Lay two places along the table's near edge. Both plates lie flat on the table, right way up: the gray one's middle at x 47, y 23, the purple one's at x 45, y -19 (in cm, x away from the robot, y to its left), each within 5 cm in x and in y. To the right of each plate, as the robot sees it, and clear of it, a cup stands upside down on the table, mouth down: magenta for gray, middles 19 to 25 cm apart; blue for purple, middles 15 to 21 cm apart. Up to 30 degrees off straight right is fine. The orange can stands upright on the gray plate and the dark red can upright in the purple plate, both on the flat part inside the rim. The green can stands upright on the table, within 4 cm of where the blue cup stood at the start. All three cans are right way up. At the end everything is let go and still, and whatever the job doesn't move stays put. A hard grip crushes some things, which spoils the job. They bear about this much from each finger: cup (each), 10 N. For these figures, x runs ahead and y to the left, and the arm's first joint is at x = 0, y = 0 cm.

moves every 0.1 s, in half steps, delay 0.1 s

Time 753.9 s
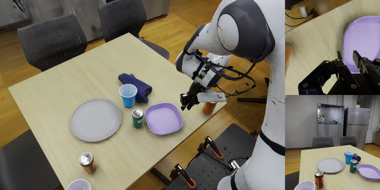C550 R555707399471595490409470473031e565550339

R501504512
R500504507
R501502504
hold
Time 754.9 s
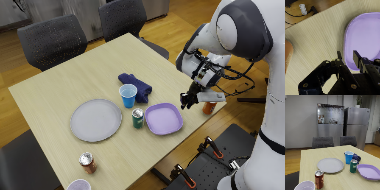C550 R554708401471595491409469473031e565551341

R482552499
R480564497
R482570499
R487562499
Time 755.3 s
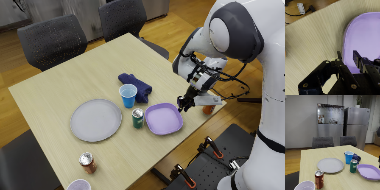C550 R551715400470595491409469472031e562555345

R490552503
R494534505
R496522505
R499510506
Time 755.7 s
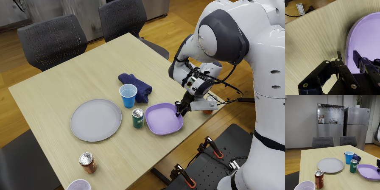C550 R550722399471595490409470472031e559560349

R500502507
R502498506501498502468
R501498504501498502468
R501498502500498500471
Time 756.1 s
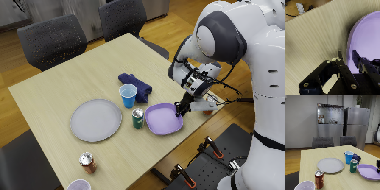C550 R550722400471595491409470472018e559561350

R500498500500500500481
R499500498500500500491
R499500498500500500493
R499500498500500500493
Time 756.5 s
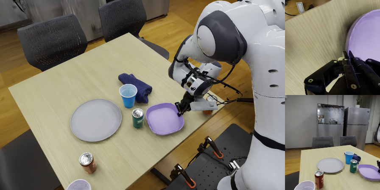C550 R550722400471595491409469471006e559560349

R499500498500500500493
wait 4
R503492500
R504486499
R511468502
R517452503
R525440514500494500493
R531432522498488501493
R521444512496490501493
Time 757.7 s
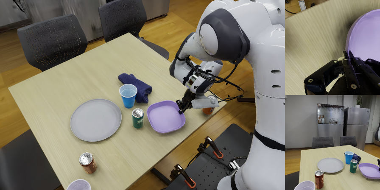C550 R553718403472596492410471468006e560558348

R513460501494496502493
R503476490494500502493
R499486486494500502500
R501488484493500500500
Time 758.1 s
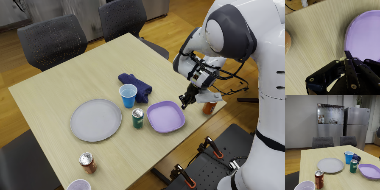C550 R554714405472595491411470466000e562556347

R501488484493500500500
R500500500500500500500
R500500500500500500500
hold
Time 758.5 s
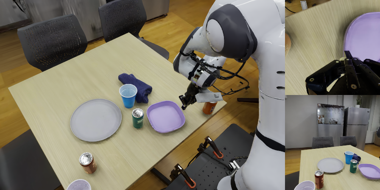C550 R554714405471595490411470466000e563556347

hold
R500502500500500500532
R500502500500500500532
R500502500500500500529
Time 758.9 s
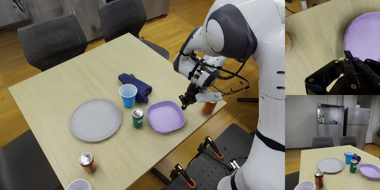C550 R554714405471595490411470466011e563556347

R500502500500500500520
R500502500500500500511
hold
hold
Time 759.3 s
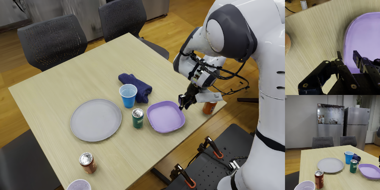C550 R554714405472595489411470466031e562556347

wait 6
R497510500
R496518501
R493528500
R491534502
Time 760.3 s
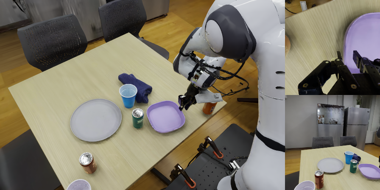C550 R554715404471595489411469467031e562557347

R489536506
R488532511
R491530514502496499500
R492526516
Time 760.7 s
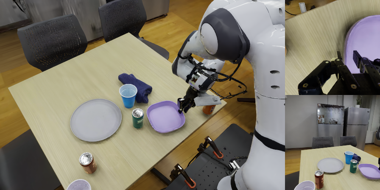C550 R553719402471595488411469467031e560559349

R492526516
R491524514
R492522513
R493518515
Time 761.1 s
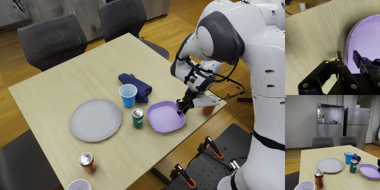C550 R552721402472595487411469467031e559561350

R496514515
R497510517
R499508516506498501468
R499506516506498501468
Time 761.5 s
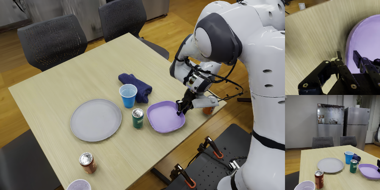C550 R552722402472595487411469467028e558562351

R499506516504500499471
R499506513503500500481
R499504508503500500490
R501504504502500499493
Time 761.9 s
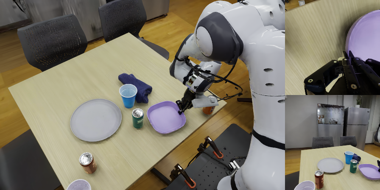C550 R551723404471595488411469466006e559562352

R501504502502500499493
R501504502500500497493
R502504499
R502504499
R502504499
R502504499
R502504499
R502504499
R502504499
R502504499
R502504499
R502504499
R502504499
R502504499
R502498499
R502492499
R502474499
R502458499
R508446507499494498493
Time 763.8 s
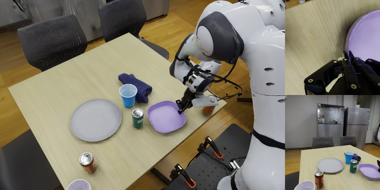C550 R552722405472595489411470465006e560562352

R513434515497492500493
R512442509498494501493
R503454498
R498466487494498502493
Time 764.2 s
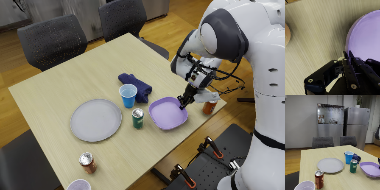C550 R554717409473596491412471461006e561560350

R496476481492498503493
R497478480491500502493
R496478481494500502493
R498478484
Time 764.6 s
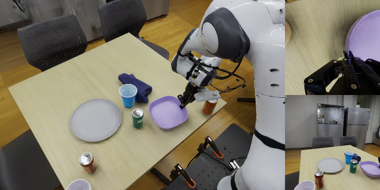C550 R553716408472595489413470461006e562559349

R498482487
R499488488
R500494493
hold
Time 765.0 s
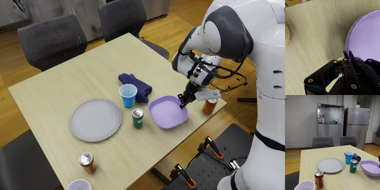C550 R553714407472595488413469462006e562557348

hold
R501504502
R502504503
R501504504
R501504504
R501504504
R501504504
R501504504
R501504504
R501504504
R501504504
R501504504
R501504504
R501504504
R501504504
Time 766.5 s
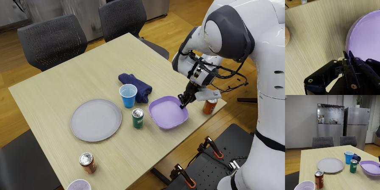C550 R553714406472595488413469462006e562557347

R501502502
hold
hold
hold
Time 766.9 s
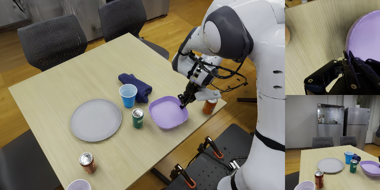C550 R553714407472595488413470461006e562558348

hold
R506498511500496500493
R511496519500492500493
R526494543500480500493
R537492560498472501493
R545492574497464502493
R546494576497462502493
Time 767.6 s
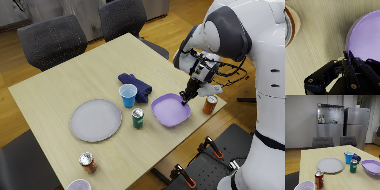C550 R558712414475596486417471452006e563559350

R535498558496470501493
R526514545496474501493
R518526534496478501493
R509526523494482502493
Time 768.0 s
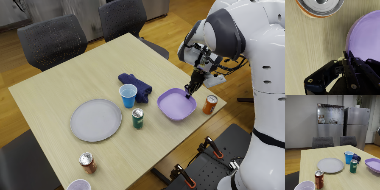C550 R563713423477596483424471441006e564563355

R505532514494488502493
R499530506495492504493
R497530502497494502493
R492526499497496502493
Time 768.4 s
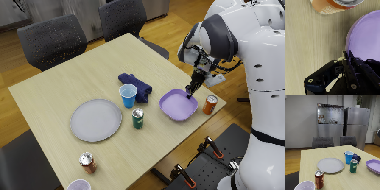C550 R565717425479596481427471438006e563567358

R490522500
R488516501
R490514503
R490516503
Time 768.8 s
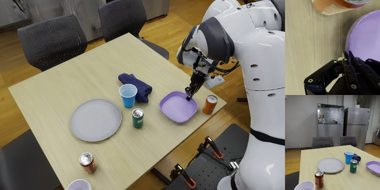C550 R565720425479596480427471438006e563570360

R490516503
R490512503
R491508504
R489504506502500506493
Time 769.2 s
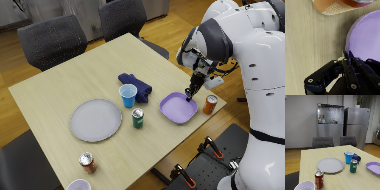C550 R565722425480596479427471438006e563571361

R489504506
R490504503
R490504503
R491502502
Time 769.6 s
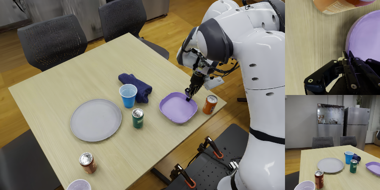C550 R565722425478595480428470438006e563571361

R494502502
hold
hold
hold
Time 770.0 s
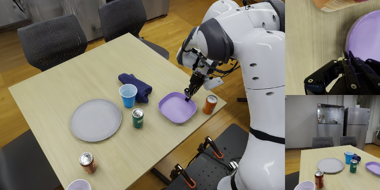C550 R564722425477595480428469438006e564571361

hold
R500498500500500500525
R500498500500500500525
R500498500500500500524
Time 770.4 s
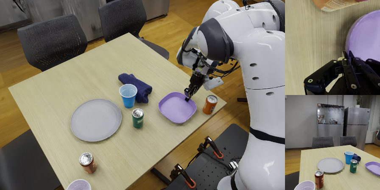C550 R564722425477595480428470438016e564571361

R502498499500500500515
R504488502500500500506
R507476502
R500454497
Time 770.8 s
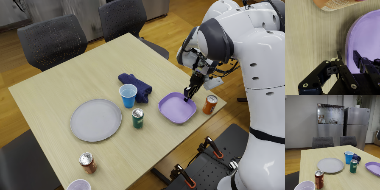C550 R564722426477595480428470438031e564571361

R494432492
R470416465499498496540
R447408438498500494540
R431416417498500491540
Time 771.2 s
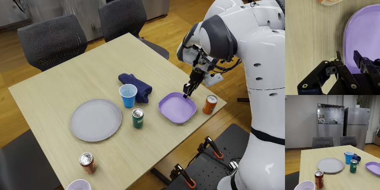C550 R561714427476596483429471436043e564566357

R428426409498500491540
R436436410500502490535
R446442413500502490526
R451444417503502490517
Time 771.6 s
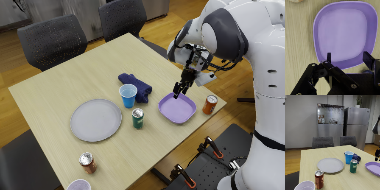C550 R547706417479596483428473436079e561558347

R452444418503502490508
R451444420503502490500
R448444419501502492500
R448446422502504493500
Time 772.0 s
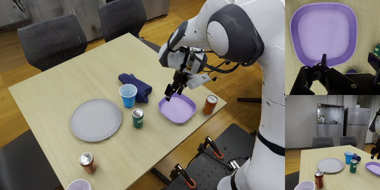C550 R537700409481597485428476435087e561551338

R446454420502504493500
R446462420504504492500
R446468420503502490500
R444476420504502492500
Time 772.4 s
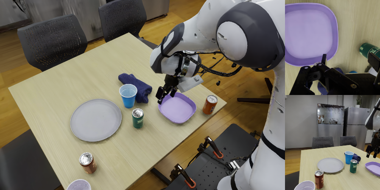C550 R527695400483598487427479435087e561547331

R441484419502502493500
R441488419502502493500
R439492421502502493500
R439492423504502492500
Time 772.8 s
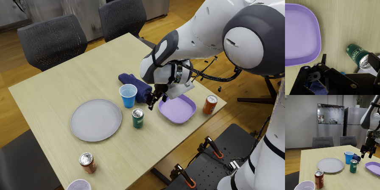C550 R516693390486598488427481435087e560545325

R439494423504502492500
R439494423504502492500
R439494423504502492500
R441494427504502495500
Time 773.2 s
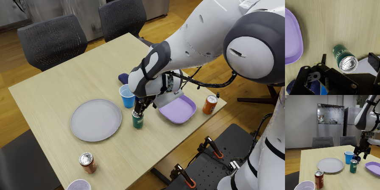C550 R504693381488599490426485434087e557545321

R441494427504502495500
R441496427505502494500
R441496429504502492500
R439498431504502492500
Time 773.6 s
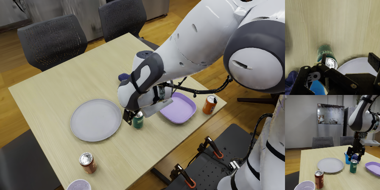C550 R493693371490599492426487434087e554545318

R436498433504502492500
R434500437504502492500
R432502441504502492500
R432506441506502491500
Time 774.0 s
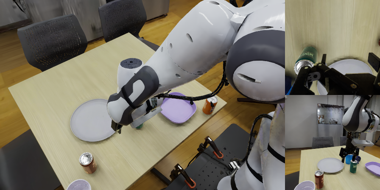C550 R482691361491599493426489434087e552545314

R432510441506502491500
R432510441506502491500
R429510441504502489500
R430510442504502489500
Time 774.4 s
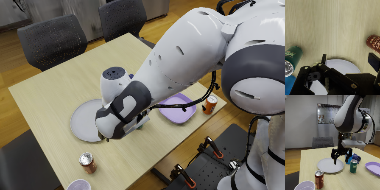C550 R471691352493600496426492434087e547547310

R432510441503502488500
R432510441503502488500
R433508443503502488500
R454508462503502490500
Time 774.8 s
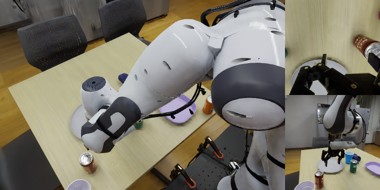C550 R459692342495600497426494434087e542549307

R461508467503502490500
R469508471504504489500
R470506473504502489500
R471506471504502489500
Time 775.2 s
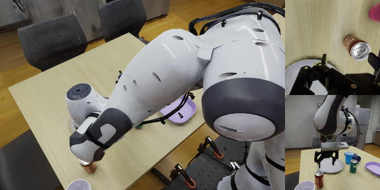C550 R452692337496600498425495434087e538552305

R477506475503502490500
R484506482503502490500
R491506487503502490500
R492506489503502490500
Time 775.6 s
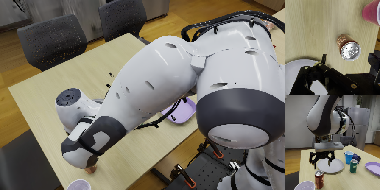C550 R448692334497600498425496434087e536553303

R493504488503502490500
R492504486504502492500
R494504485504502492500
R499504488504502492500
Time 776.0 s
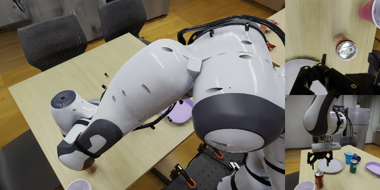C550 R446692333497600499425497434087e535554303

R504504492503502490500
R508504497501502492500
R509502498502502493500
R510502500502502493500
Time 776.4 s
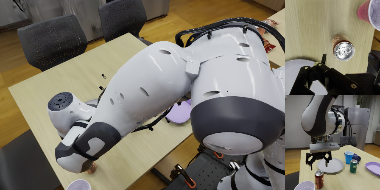C550 R445692332497600499425497434087e534555302

R510502500502502493500
R507502500502500493500
R504502499
hold
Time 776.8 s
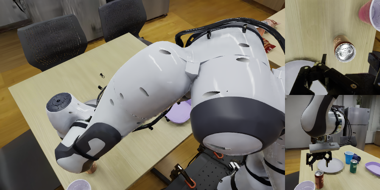C550 R446693331500600500425500434087e534555302

hold
hold
R501500504
hold
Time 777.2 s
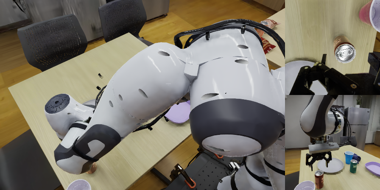C550 R446693331501600500425501434087e534555302

hold
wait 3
R497506500
R496516501
R491534504
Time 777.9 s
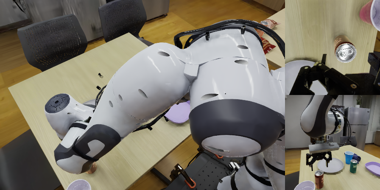C550 R446693332501600500425501434087e533556302

R486552505
R485566503
R482572503
R483564500
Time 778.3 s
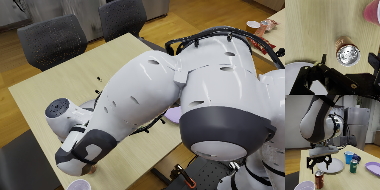C550 R446700333503600502425504434087e529559302

R483554497496502505500
R485536496495502506500
R485522496495502506500
R485512496496500508500
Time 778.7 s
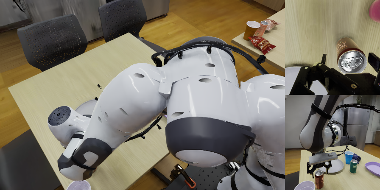C550 R446707333504600502425505434087e526563302

R486506495496500508500
R488504494496500508460
R490502493495500506460
R490502493495500506460
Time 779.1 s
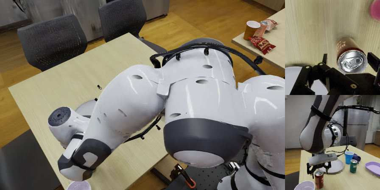C550 R445707333504600503425504434075e525564302

R490504493495500506460
R492502496495500506460
R497502500495500504460
R499502498497500502460
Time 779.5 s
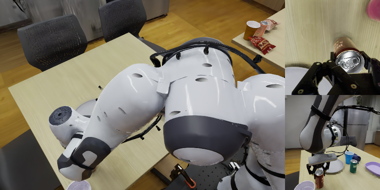C550 R444707333501600501424501435058e525564303

R500504497498500501460
R502504496
R501504494
R501504494
R502504496
R502494496
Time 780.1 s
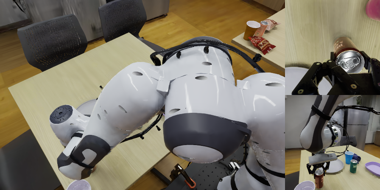C550 R444707333501600500424501435058e525564303

R503484498
R506462498
R509438498
R532422509
R556410519
R576420526
